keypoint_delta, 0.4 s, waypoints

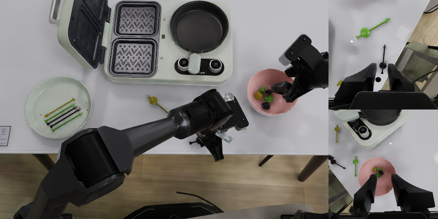R 269 759 348, -36 88 32, 68 1 74, 35. L 72 813 225, 3 100 2, 30 1 -95, 24. Camera 857, -4 94 34, 100 4 0

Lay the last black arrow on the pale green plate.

R500500500496500496502500503 L508487499505501497503501506
